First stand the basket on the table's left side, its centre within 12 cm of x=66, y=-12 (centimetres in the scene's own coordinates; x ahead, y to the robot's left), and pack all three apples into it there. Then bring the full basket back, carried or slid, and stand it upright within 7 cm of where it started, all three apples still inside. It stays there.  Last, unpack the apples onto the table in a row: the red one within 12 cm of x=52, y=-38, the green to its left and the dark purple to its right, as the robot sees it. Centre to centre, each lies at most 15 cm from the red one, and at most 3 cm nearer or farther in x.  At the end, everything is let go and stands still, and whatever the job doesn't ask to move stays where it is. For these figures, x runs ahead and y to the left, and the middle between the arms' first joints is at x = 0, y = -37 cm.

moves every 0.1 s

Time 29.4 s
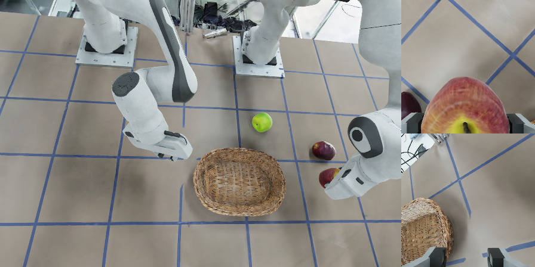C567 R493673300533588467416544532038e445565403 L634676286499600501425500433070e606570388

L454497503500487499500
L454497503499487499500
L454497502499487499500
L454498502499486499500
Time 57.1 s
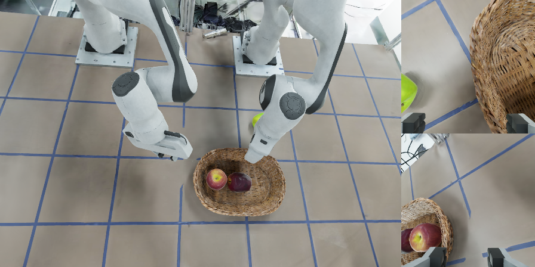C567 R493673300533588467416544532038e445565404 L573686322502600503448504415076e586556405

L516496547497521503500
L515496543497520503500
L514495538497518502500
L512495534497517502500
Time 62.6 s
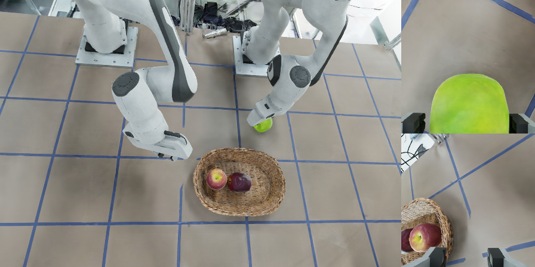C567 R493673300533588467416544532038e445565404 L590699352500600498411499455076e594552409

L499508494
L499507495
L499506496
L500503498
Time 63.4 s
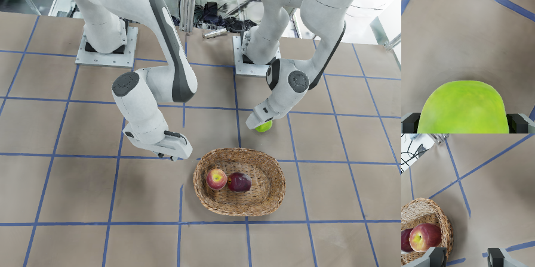C567 R493673300533588467416544532038e445565404 L590702350500600499411500455076e593554406

L500497502
L500497501
L500497501
L500497501
L500497501
L500497501
L500497501
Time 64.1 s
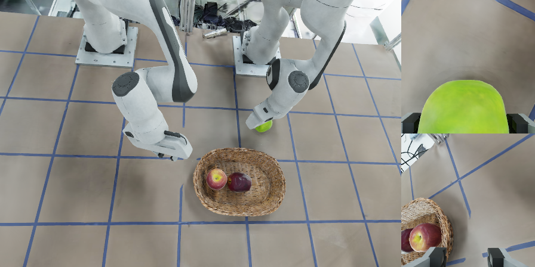C567 R493673300533588467416544532038e445565404 L590701350500600500411500455076e593554406

L500498501
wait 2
L500501502
L500501502
L500501502
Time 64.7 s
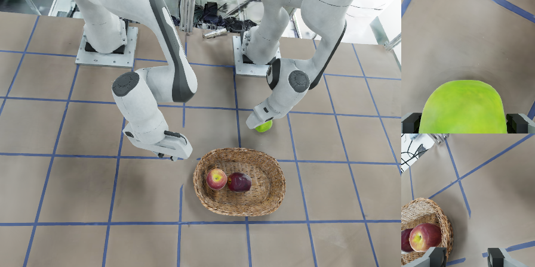C567 R493673300533588467416544532038e445565404 L590701350500600500411500455076e593554406

hold
hold
hold
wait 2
L500500500500500500495
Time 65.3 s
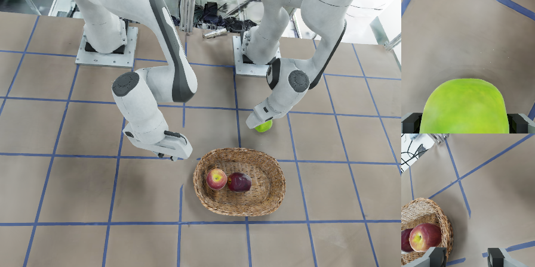C567 R493673300533588467416544532038e445565404 L590701350500600500411500455076e593554406

L500500500500500500495
L500500500500500500493
L500500499500500500493
L500500499500500500495
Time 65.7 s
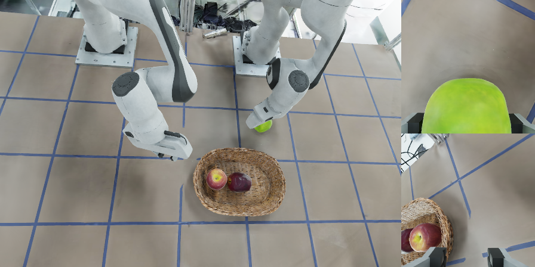C567 R493673300533588467416544532038e445565404 L590701350500600500411500455068e593554406

L500500499500500500493
L500500499500500500493
L500500499500500500495
L500500499500500500495
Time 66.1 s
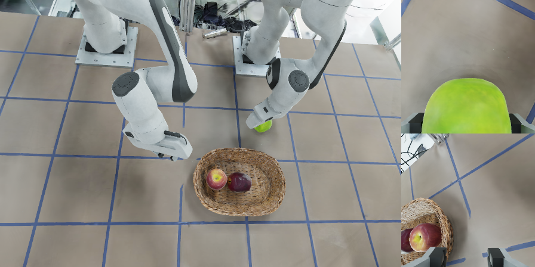C567 R493673300533588467416544532038e445565404 L590701350500600500411500455066e594553407

L500494499500500500506
L500487499
L500473499
L500460499
L501452499
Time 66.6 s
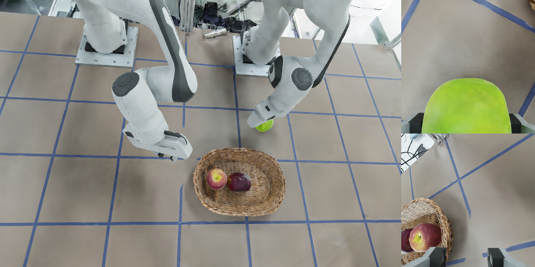C567 R493673300533588467416544532038e445565404 L589695349499600500411499455066e594551412

L500448494
L500449489
L499456487
L499467481500492498500
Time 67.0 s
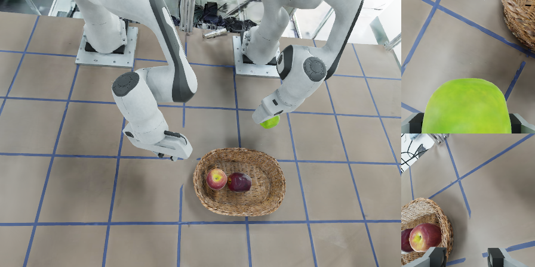C567 R493673300533588467416544532038e445565404 L589681346498600499411498455066e596546423

L499476477501485498500
L498485469501478498500
L498490463502475498500
L497495455502474498500
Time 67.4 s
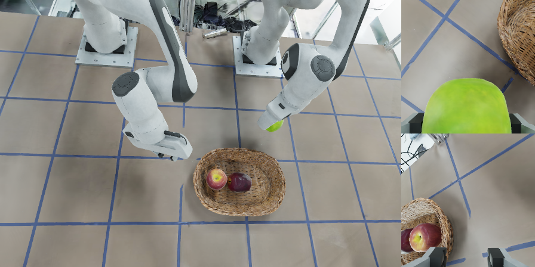C567 R493673300533588467416544532038e445565404 L588674339498600498421497439066e596545425

L496501449502473498500
L496506445502473498500
L496509443503474498500
L495510441503474498500
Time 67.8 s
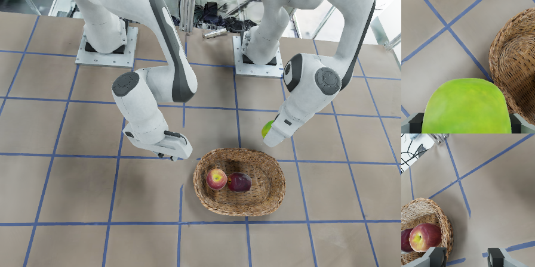C567 R493673300533588467416544532038e445565404 L587672326498600498438497422066e595548418

L495510440503474498500
L495510440503474498500
L495509440502473498500
L496510443502474498500
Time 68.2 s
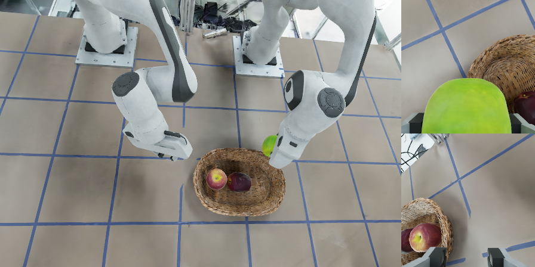C567 R493673300533588467416544532038e445565404 L585672311499600498459498409066e592553408

L496510447502475498500
R505503498500499500495 L497513451502474498500
R509506497500497500495 L497515454502472498500
R516511493500495500500 L498519458502476498500
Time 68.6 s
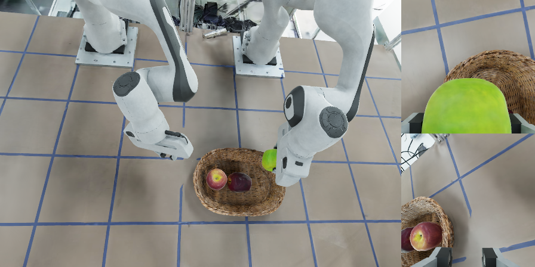C567 R494673300534588468416544532030e445565403 L583673299499600499482498402066e590559400

R521515489500492500505 L498523461502480498500
R522518486499491500500 L499525467502487498500
R521519485499491500500 L500526472502491498500
R519519485499492500500 L501527477502494498500
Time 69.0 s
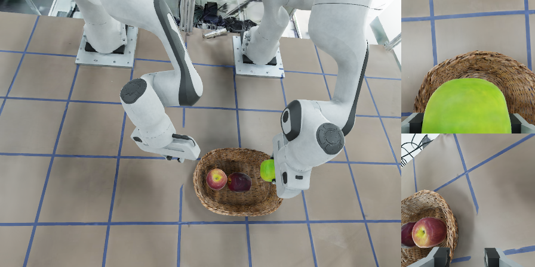C567 R500676299536588470415544527032e447568400 L582678292498600499493499400066e588565394

R518517485499492501500 L501526480502496498500
R518516485499492501500 L502526483501497498500
R519515486499491501500 L502526485501497498500
R519515486499491500500 L503527487501497498500
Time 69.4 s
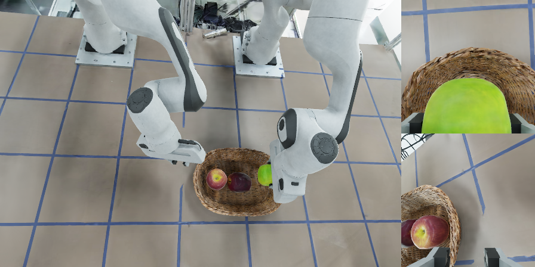C567 R504679297538588472413544522032e448573397 L582683290499600500493500400066e587569390

R519515486499491500500 L503527488500497498500
R517515487499492500500 L503526489500497498500
R515514487499493500500 L503524489499497498500
R514513488499493500500 L503522489499497498500
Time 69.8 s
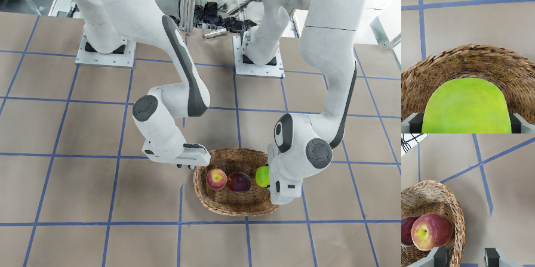C567 R508682295539588474412544518032e450576395 L582688289499600502494502400066e586572387

R513511489499494501500 L503520490498497498500
R512510490499494501500 L503519490498497498500
R512510491498494500500 L502519490498497499500
R512510491498494500500 L502519490499497499500
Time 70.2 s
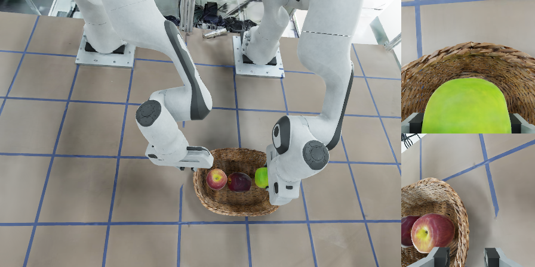C567 R511684294540588476412544515032e451579393 L582691289499600502494502400066e586573386

R512511492499494500500 L502519490499498499500
R509509492499495500500 L502517490
R506508493499496500500 L502514491498498499500
R504506494499497501500 L502511491498498499500
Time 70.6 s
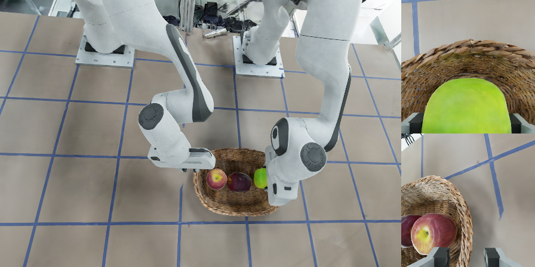C567 R513685293541588476411544513032e451581393 L582693289499600502494502400066e586575385

R504505494499497501500 L502510491498498499500
R504504495499497501500 L502509491
R503504495499497500500 L502509492
R502505496 L502509493
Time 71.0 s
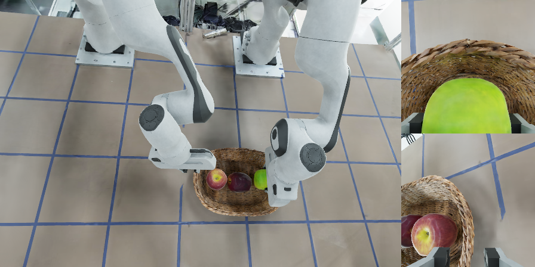C567 R513685292541588476411544511032e451581392 L582694288500600501495501400066e586576385

R501504497 L501507495
R501502498 L501504496
L500501498
hold
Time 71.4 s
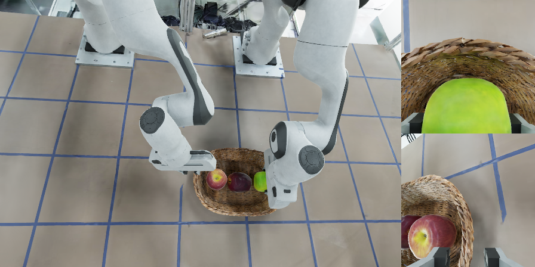C567 R513687291541588477411544510032e452583391 L582696287500600500496500400066e586577384

hold
hold
hold
hold
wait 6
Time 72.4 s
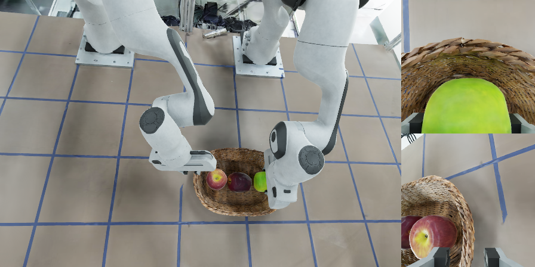C567 R514686291541588476411544510032e452583391 L582696286500600500496500400066e586577383

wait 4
L500499501500500500514
L500499501500500500513
L500499501500500500509
hold
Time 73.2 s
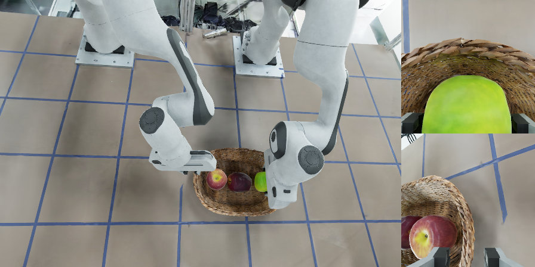C567 R514686291541588476411544510032e452583391 L582696286500600500496500400077e586577384

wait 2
L500493501
L500487501
L501472503
L503458505
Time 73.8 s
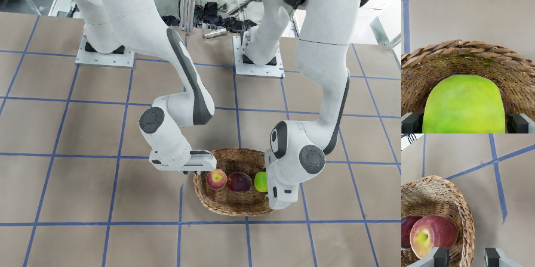C567 R514686291541588477411544510032e452583391 L582693286500600499496499400077e586576385

L504449508
R500502501 L510447517
R501503500 L515449526
R502504499 L518453532
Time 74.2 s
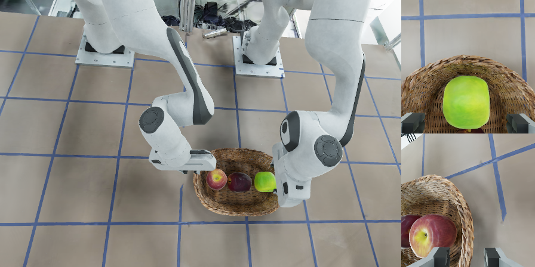C567 R513686292541588477411544510032e452582392 L585680287500600498496498400077e588568390

R502503499 L515465530
R504506498 L516469533
R505510497 L519470536
R506513496 L522469540
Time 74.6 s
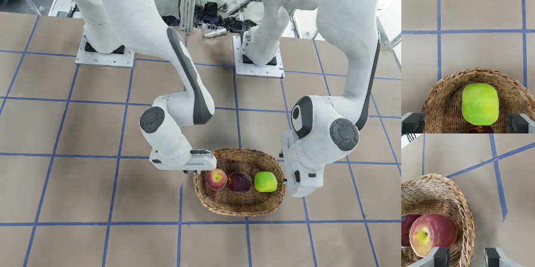C567 R514687292541588477411544510032e452583392 L590671294501600499498499400077e590561398

R506513495 L519473535
R506515493 L519471536
R508516491 L520470537502503501500
R509517490 L523468540502503501500
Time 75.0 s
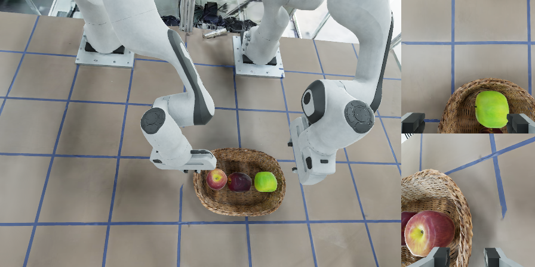C567 R514689293541589478411544510032e452583391 L595664302502600499498499400077e593554406

R510516489 L519473534502503501500
R511516487 L520471535501503501500
R512517486 L519471535501503502500
R512517485 L519472536501503502500
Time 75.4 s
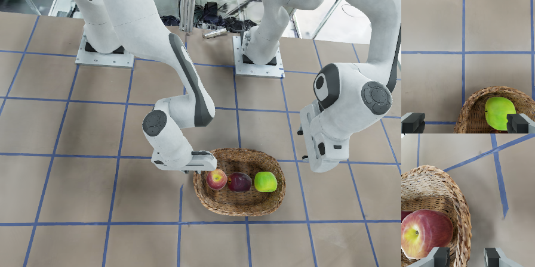C567 R515691293541589479411544510032e453585390 L601657309502600499499500400077e596549414

R511516485 L517474533501503502500
R511516485 L515477530501503501500
R511515486 L512481526501503501500
R511515486 L510484522501504501500
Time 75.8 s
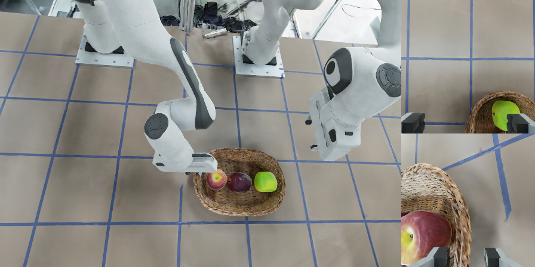C567 R516694292541589479411544510032e453588389 L606651316502600499499499400077e598546422

R511513487 L507489517501503502500
R511513487 L505492512501503502500
R511514486 L503495509501503501500
R511516486 L502496507501503501500
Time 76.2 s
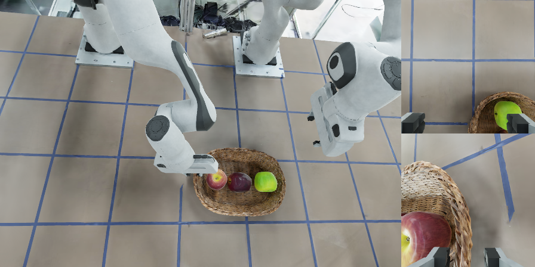C567 R517695292541589479411544510032e454590389 L607650318501600499499499400077e599545425

R512517486 L502496506501503501500
R512518486 L502496506501503501500
R512517486 L502496505501503501500
R511515487 L501497504
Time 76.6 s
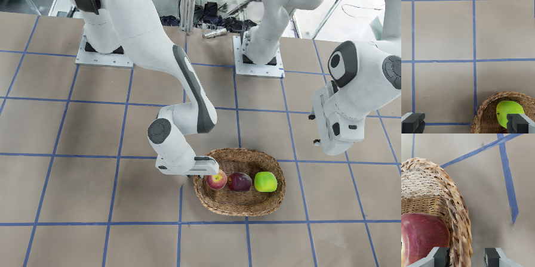C567 R518698291541589479411544510032e455592388 L607649319501600500497500400077e600545426

R510512488 L500498502
R509509488
R508508489
R508507489 L498501500
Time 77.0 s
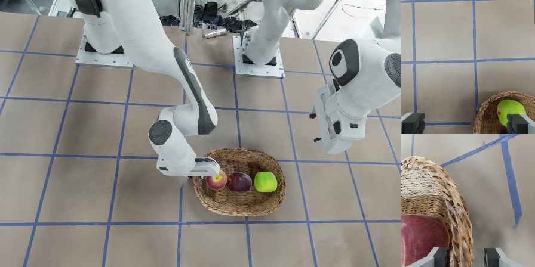C567 R519699290542588479411544510032e455594387 L608648319501600500496500400077e600544426

R507507490 L498501499
R505504491
R503501493
R501498495
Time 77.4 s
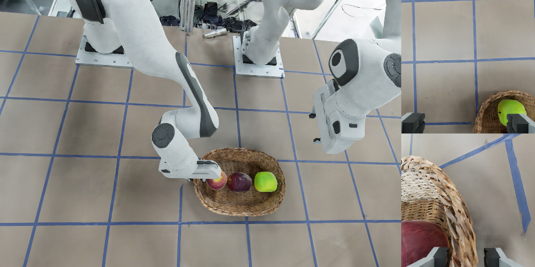C567 R520701288542588477411545510032e456597387 L607649319501600500495500400077e600544426

R500497498
R499497499
R498498501
R498499501
